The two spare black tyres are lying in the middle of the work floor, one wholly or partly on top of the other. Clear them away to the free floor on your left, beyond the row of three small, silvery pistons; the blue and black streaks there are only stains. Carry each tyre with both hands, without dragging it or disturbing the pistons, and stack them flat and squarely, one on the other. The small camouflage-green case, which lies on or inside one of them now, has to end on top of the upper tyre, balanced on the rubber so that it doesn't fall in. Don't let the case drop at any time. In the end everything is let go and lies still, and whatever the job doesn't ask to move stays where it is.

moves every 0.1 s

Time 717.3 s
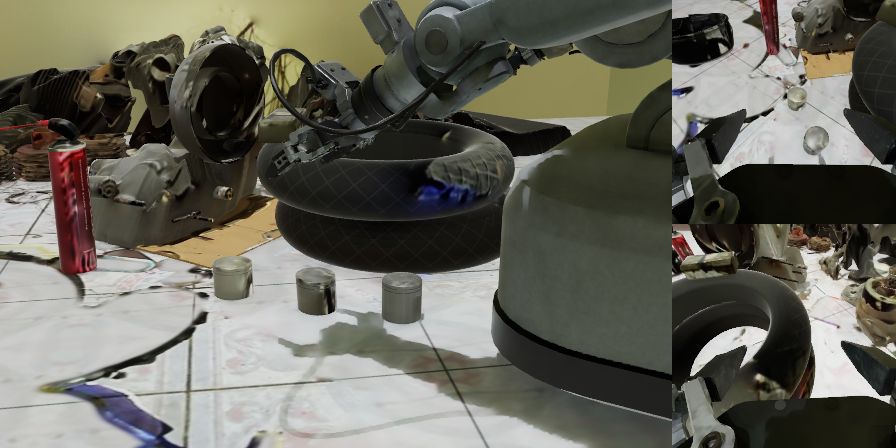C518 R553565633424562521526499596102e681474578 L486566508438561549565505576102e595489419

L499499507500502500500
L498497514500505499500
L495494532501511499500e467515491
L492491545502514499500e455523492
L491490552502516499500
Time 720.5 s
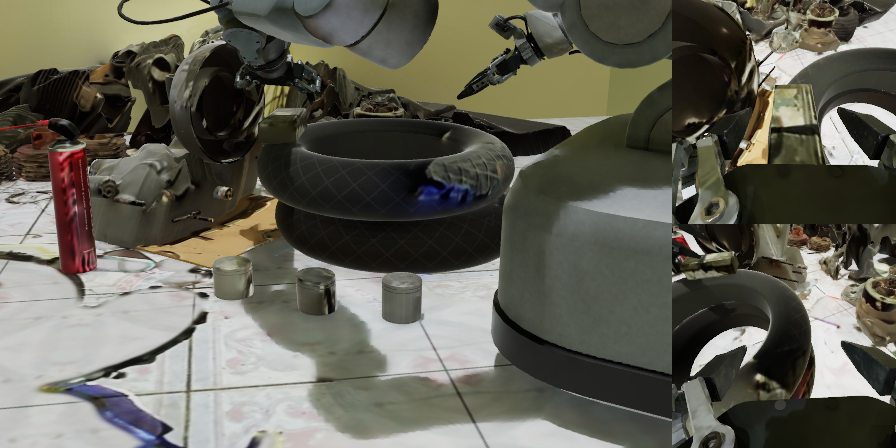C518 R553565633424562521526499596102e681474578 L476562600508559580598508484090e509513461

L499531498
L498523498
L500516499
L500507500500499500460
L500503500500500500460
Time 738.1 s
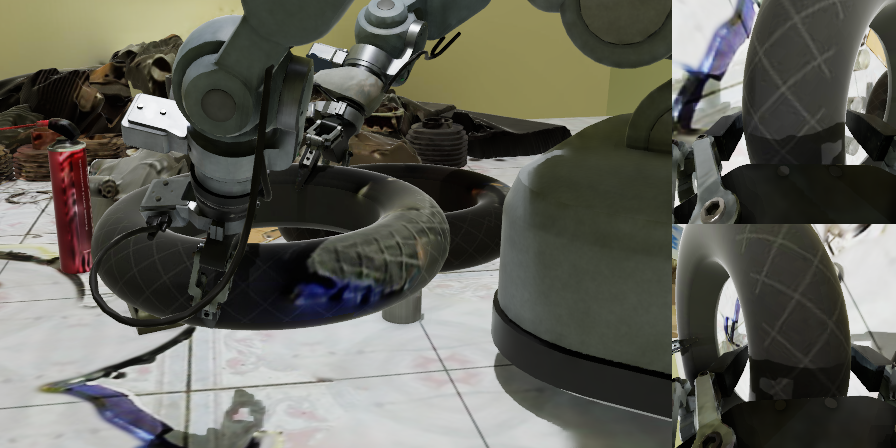C518 R489588533465575444519564574093e582493625 L470584455487583554524450583094e530453389

R493502439 L492502447
R499500440e492528465 L498500446
R503498441e496528464 L502498446
R508500442499500501490 L506500447
R509502444 L506502448
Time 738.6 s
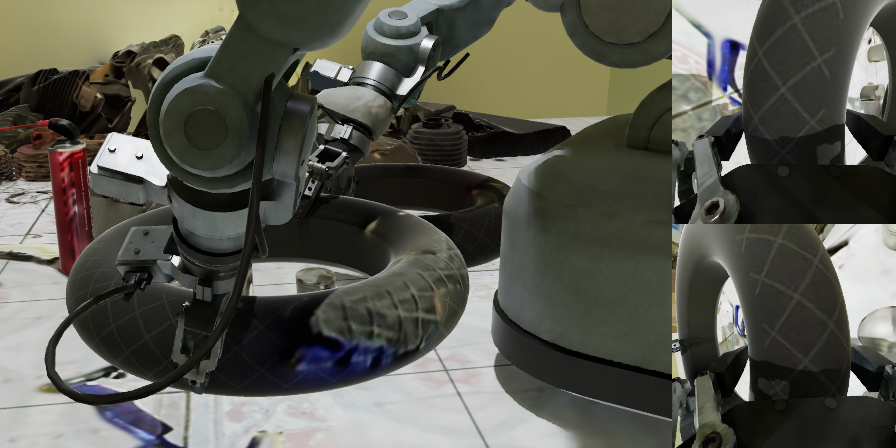C518 R490590504465575444518564575093e576506609 L472586426487583554525450583094e530450388

R511513449 L508514452
R512524454 L508525456502499501490
R507528471500501500490e505517469 L503529472
R503528486e507513476 L498529485
R497522496 L492522496
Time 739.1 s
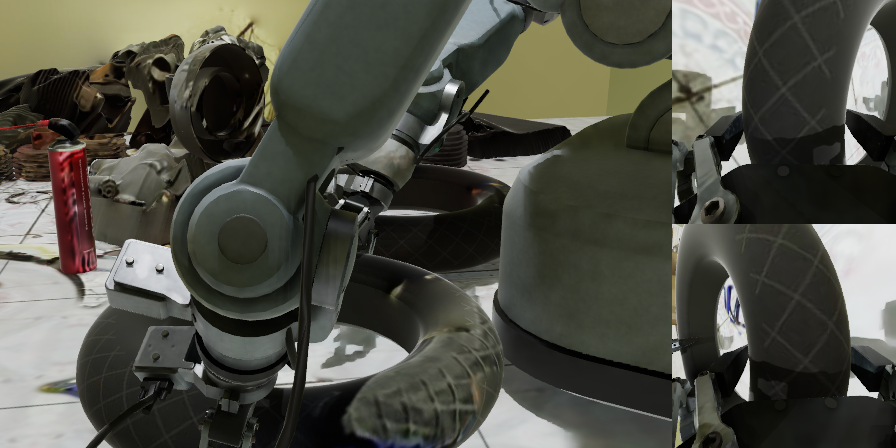C518 R497604486466576444518563575093e576514593 L479601408488582555524449582095e533467392

R495516498 L490515498
R495510498 L490509498
R496507498 L492506498
R496504498 L493503498
R496502498 L493501498
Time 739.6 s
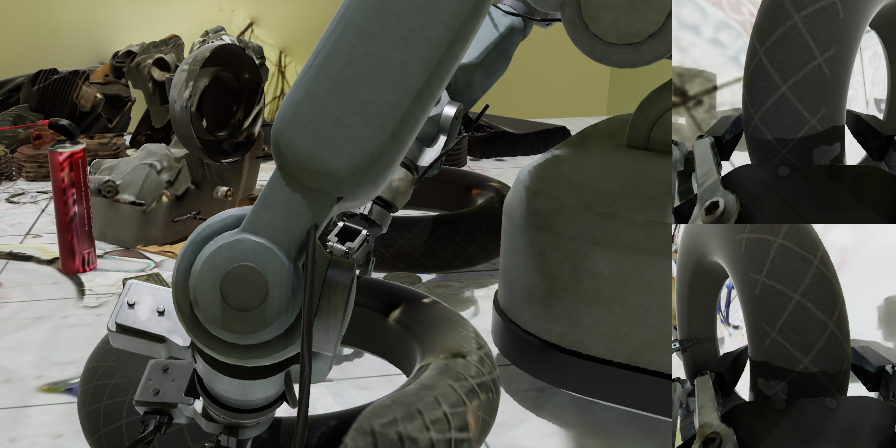C518 R497610486466576444518563575093e576515591 L478607408487582555525448582094e533475395

R496500497 L493500498
R496499497 L493499498
R496497497 L493497498
R496496497 L493496498
R496496497 L493495498
R496496497 L493495498
R496496497 L493495498
R496496497 L493495498
R496496497 L493495498
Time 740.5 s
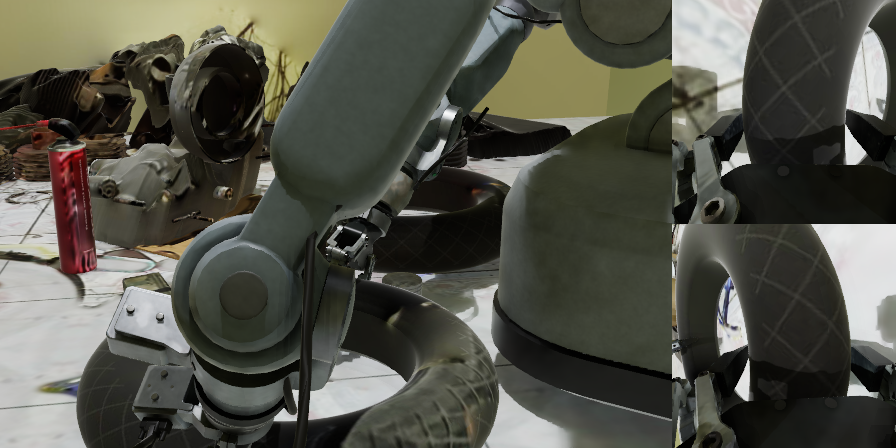C518 R496611486465576445518563575093e576515590 L478608408487582555524448582094e533476396

R497496498 L494496498
R498497498 L496497499
R499498499 L497498499
R499498499 L497498499
R499500499 L497501499
R499503499 L497504500
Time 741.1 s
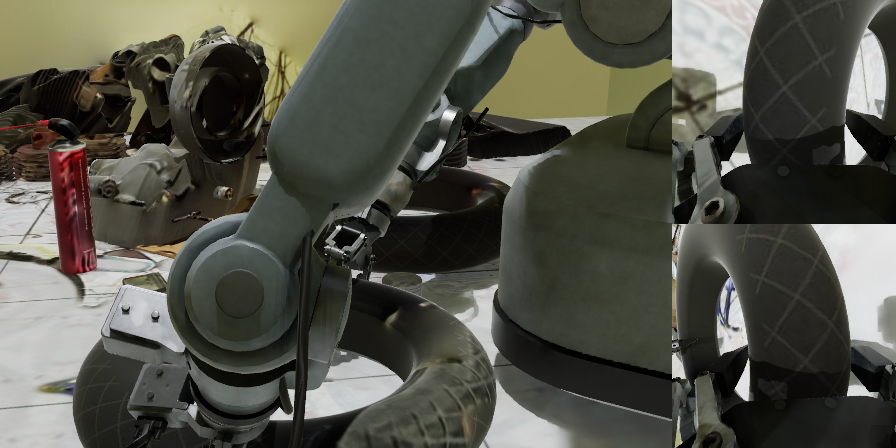C518 R496611486465575445518564575093e576515590 L477608408487582556525448582095e532476396

R500504500 L498505500
R501503499 L499504499
R500500498500499500514 L499502498500500500514
R500500498500499500510 L499502498500500500508
R500499498500499500508 L500502498500500500506
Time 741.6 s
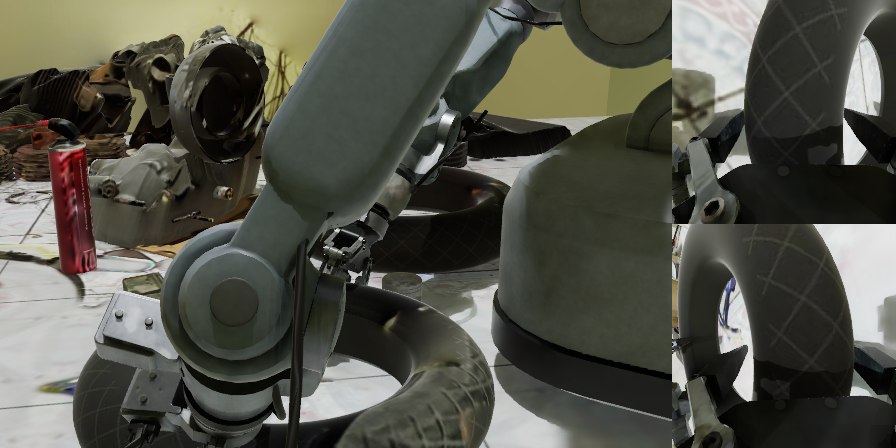C518 R495612486464575444518564575101e576515589 L475608408486581557525447581100e532478397

L503503498
R502501500 L505504499
R502501500 L505505500
R502501500 L505505499
R505495504 L506498495
R508490509 L508491490
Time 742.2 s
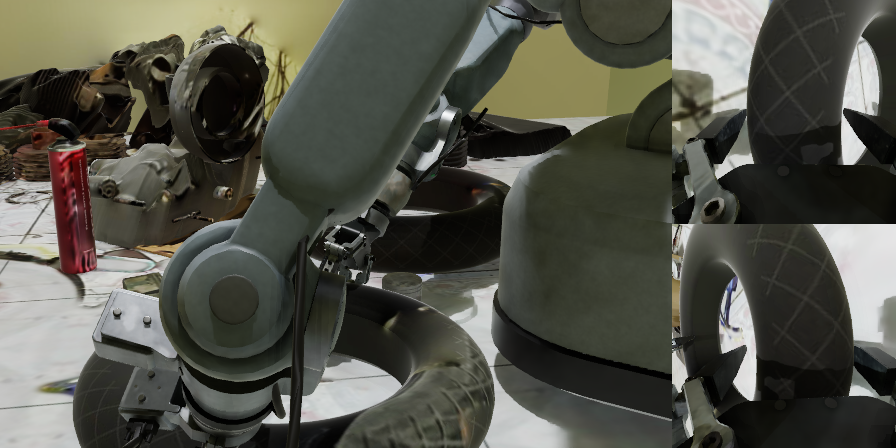C518 R496610486465575444518564575102e577514592 L476606407486581557524447581101e531475396

R515476519 L510474484
R521467528 L512461480500501498500
R523462536e534490540 L515453490502503494500
R524460537e538488539 L516449504505503492500
R525465541500501501500 L514461528507504490500
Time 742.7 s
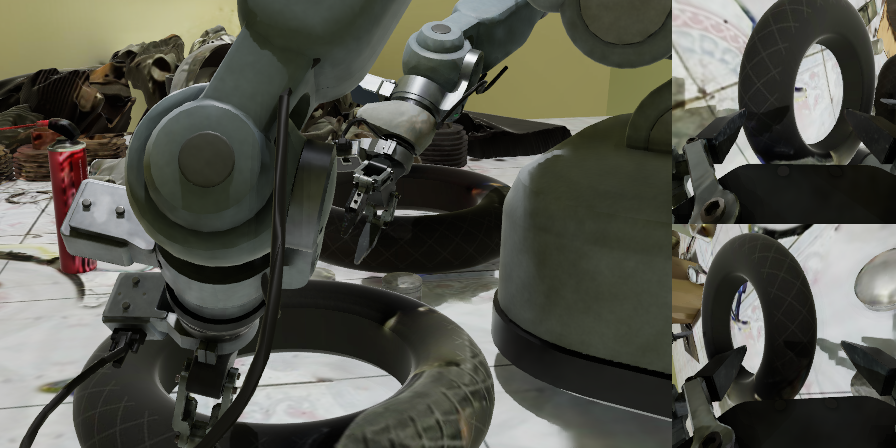C518 R504594501465575444517564575102e588510607 L477584403490578561523442578101e529456390

R525471543 L515476544508505489500
R524481549 L512486556508505491500e493490500
R521486552 L511493556505505493500
R521491555501501500500e540473528 L511497558504505495500
R521491555501502499500e541473524 L511498558503505496500
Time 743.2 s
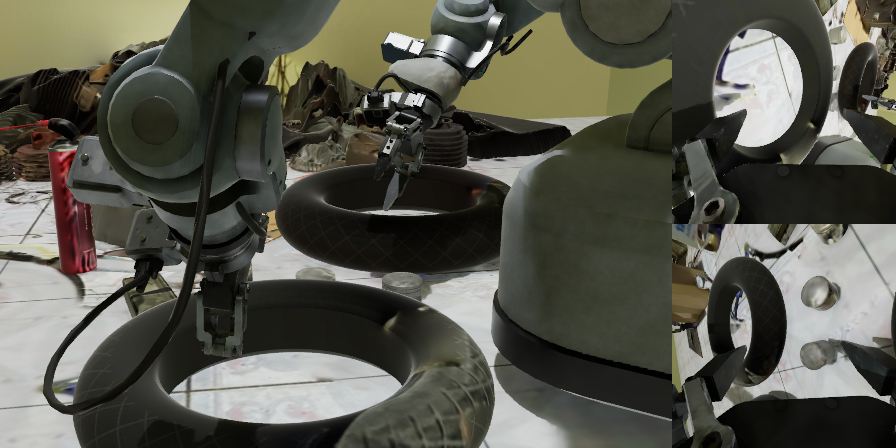C518 R516583528463574445517564575102e607495627 L481576431506571571519430569101e523449390

R523492554501503498500 L512499558502504497500
R523492554501503498500 L511499559502505498500
R523492554501502497500 L514500559502505498500e490502504
R521492556501503497500 L512501559501505498500e490505504
R520491557501503497500 L515503558500506499500
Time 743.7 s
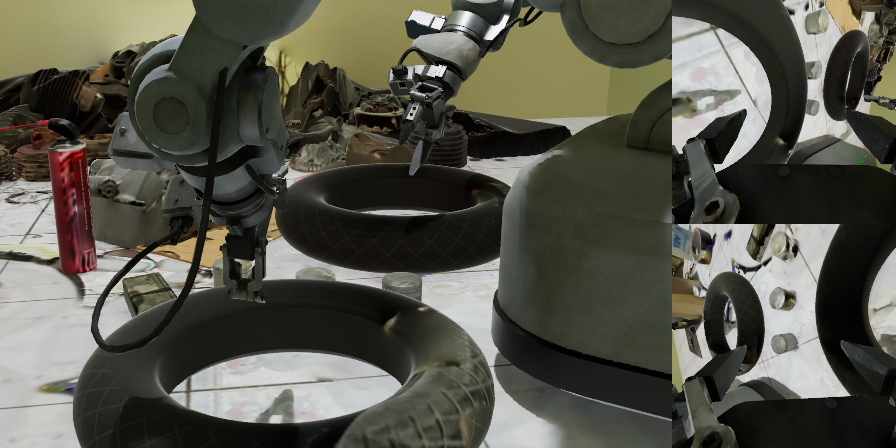C518 R526577554463576446523564574102e623478637 L484575460513569571523428565101e520451391

R522493556501503497500 L513502559501505500500
R521493557501503497500e528465507 L514503560501504499500
R523494557501503496500 L512503560500504500500e497524507
R523498559501504496500 L512503560500505501500e494525509
R523501560501504496500 L514505558499506502500
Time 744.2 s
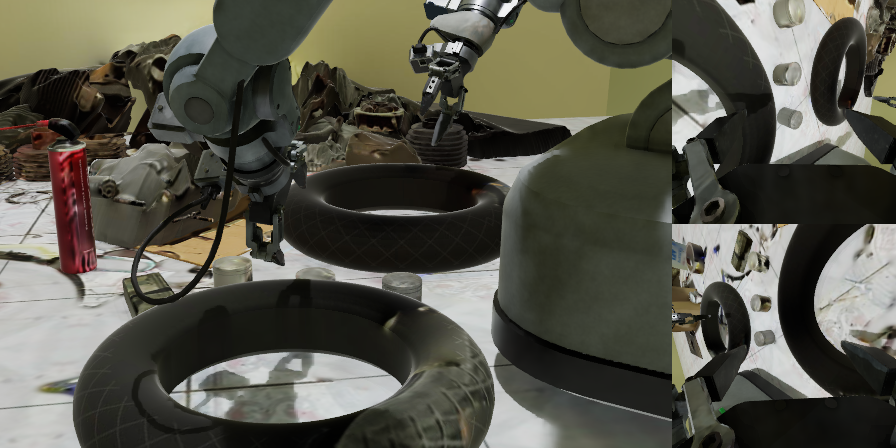C518 R536572578464576446528563572102e635461640 L487577486517569570527428564101e521461394

R522505562502505495500 L514506559499505502500
R523508562502505495500 L513506560499505502500
R523513560501505495500 L512508559498505503500e492536522
R524517562502505495500 L513509559497505504500e487533525
R523522561502505494500 L515511557495506505500
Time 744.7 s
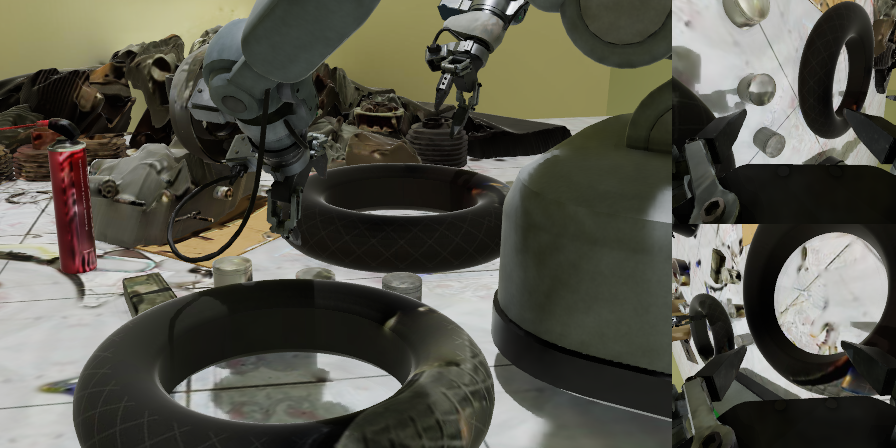C518 R545574604466579449536562570102e640453641 L491581515518573566535433565101e520481403

R524526559502505494500 L516512559495506505500
R522531556501505494500 L515513558495505506500
R523535554501505494500 L514515556494505506500e486533541
R522537550501505494500 L515517553493505507500e481528544
R523538547501505493500 L513519549492505508500
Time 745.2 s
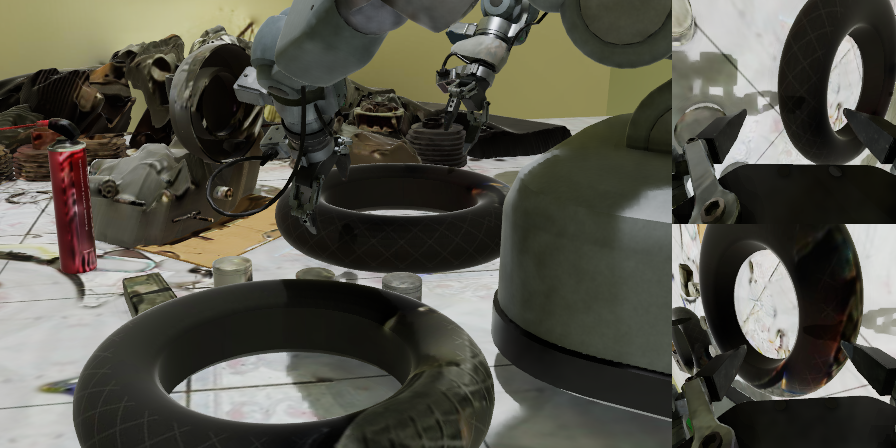C518 R555590630469581451546558567102e635459641 L498589546514583554548446569101e516501424

R517530535501504495500 L513516536494504506500
R513522525502503496500 L508511523496503504500
R510512514501502497500 L502508508496502503500e486499512
R507505507e496497503 L502503503e486495504
R506502505e497495503 L500503498
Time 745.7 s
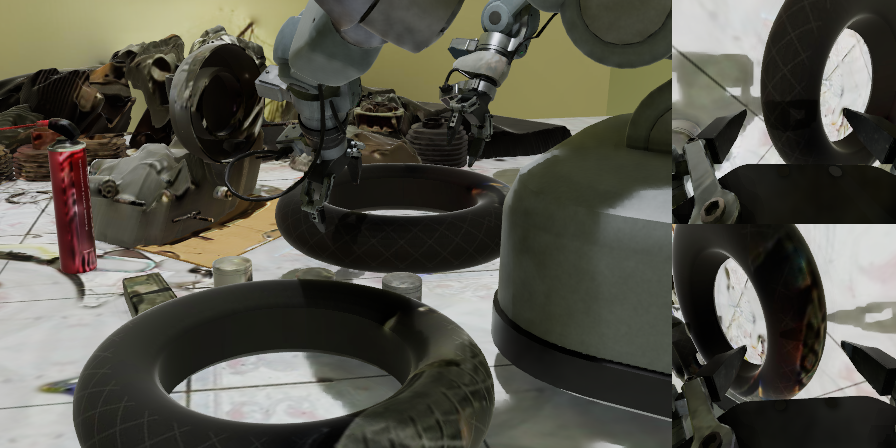C518 R558596637471583452550556566102e631463641 L501592554512586550552452570101e512506434

R506502505 L502503499
R506502505 L502502499
R506502505 L501502499
R506502505 L501502499
R506502505 L501502499
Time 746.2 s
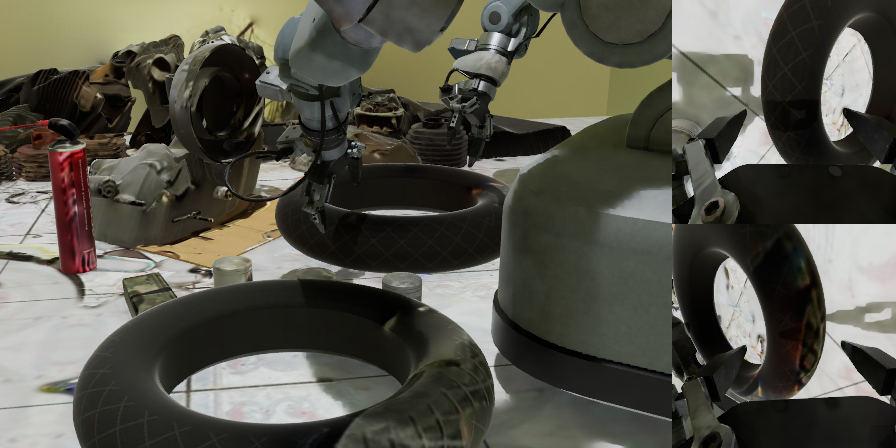C518 R558596637471583452550556566102e631463641 L501592554512586550552452570101e512506434

R505502504 L501502499
R503501502 L501502499
R502501501
R502501501
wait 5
R499503497 L501503503
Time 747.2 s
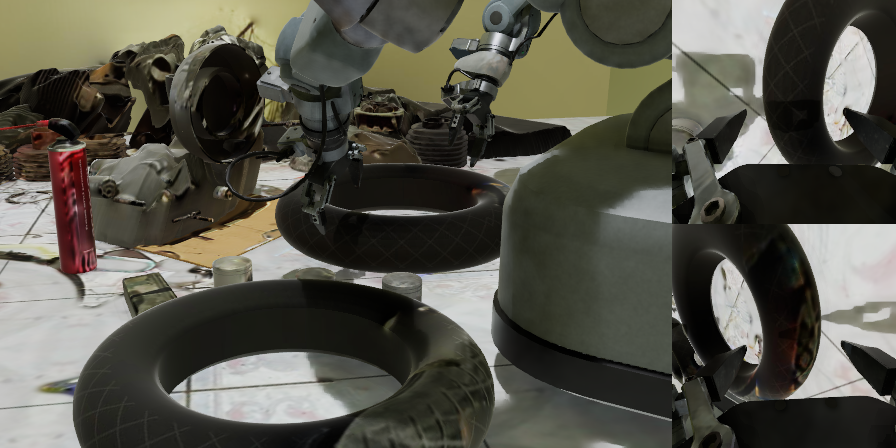C518 R559597639471583453551555566102e631463641 L501593554512586549553453570101e512506435

R498506495 L502506505
R494513491 L503513509e488498509
R492519488 L503519512e484498514
R491523486 L503524511
R492524486e482512500 L503526512
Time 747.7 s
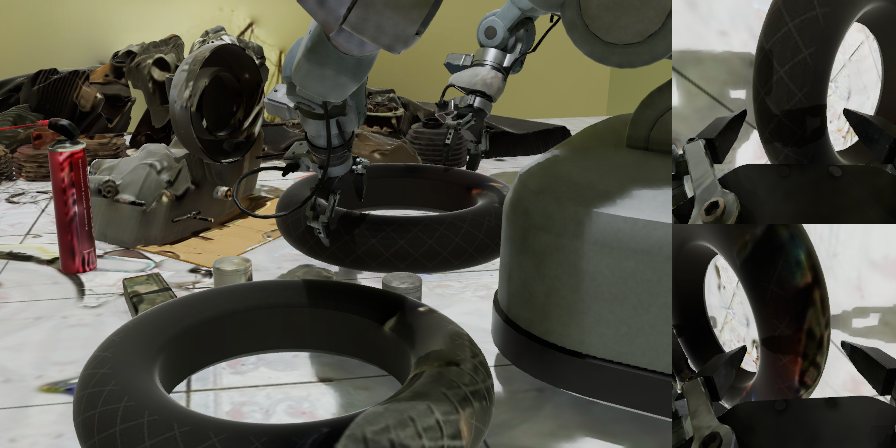C518 R556604635471583453551555566102e628468641 L502599559512586549553453570101e509507440

R492524487e481511501 L503525512
R492522490 L502524511e491502518
R493516494 L501518507e488498513
R495510496 L499513503
R500506498 L499506502
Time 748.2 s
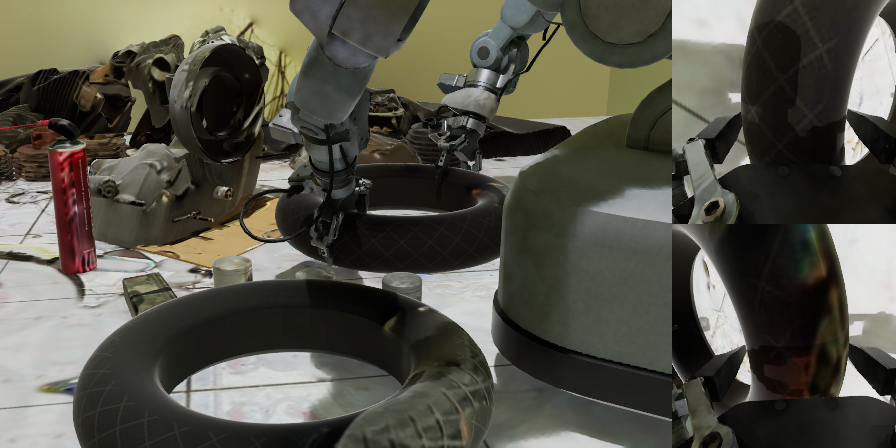C518 R552613630471583453551555566102e621473640 L504609564512586549553453570101e507509448

R500502498 L500502500
R500501499500500500469e497497502 L499500500501499500469
R500501499500500500469 L500500500501499500469
R501501500501500500478 L500501498500500499478
R502502501501500500481 L500501498500500499480
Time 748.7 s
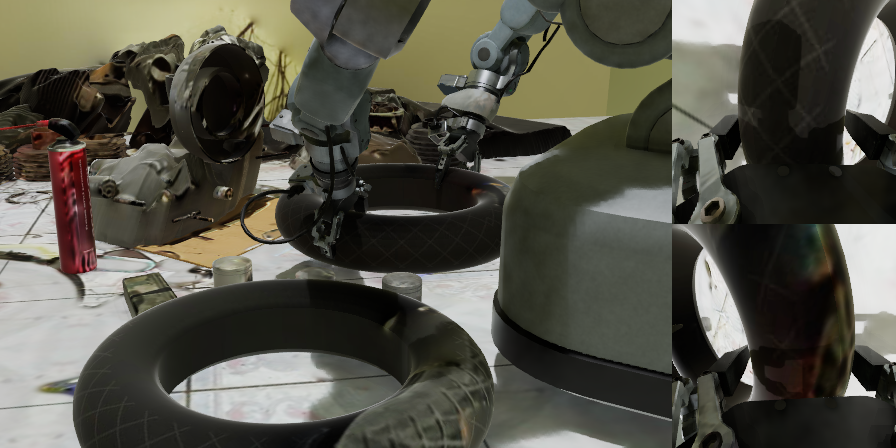C518 R552613629470583452551556565091e620473640 L504609565512586550553452570091e507509448

R501502501501499500481 L500502498500500500480
R501502501501499499481 L500502498499500500480
R500496501 L499496498
R499491500 L499490498
R496477498 L497478500e487489493
R491466499 L494466503e484486491
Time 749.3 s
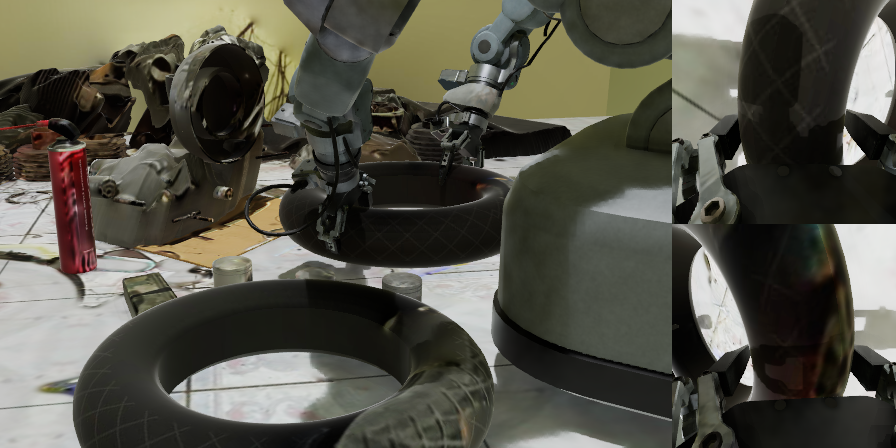C518 R554610628473584453552554566091e622470641 L506607564514587548552453571091e505507447

R487468501500500503490 L490468506502500502490
R486476500500500503490e502482506 L491476505502500502490
R491486498e499488505 L496487503
R492491499 L496492504e494495499
R492493500 L496494504e494496500
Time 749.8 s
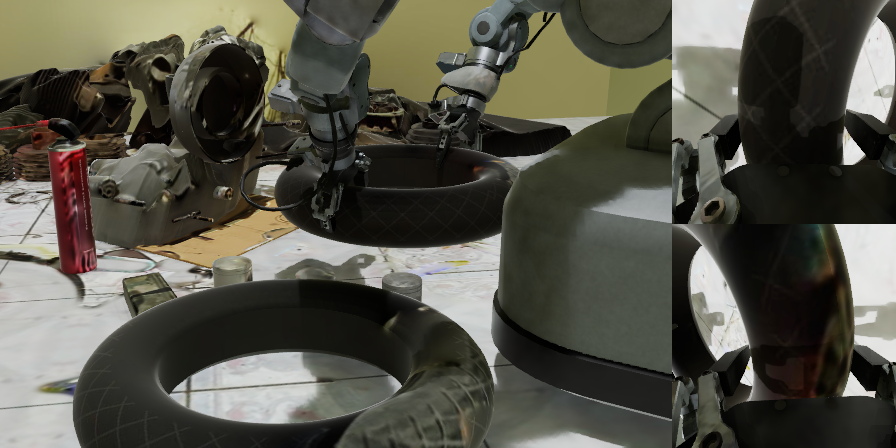C518 R552603628473584453552554567090e624464643 L504599564512587548553453571091e502504445

R492494499 L496495503
R492494499 L497495503
R492494499 L497495503
R492494499 L497495503
R492494499 L497495504
R493494499 L497495503
R494496499 L498496503
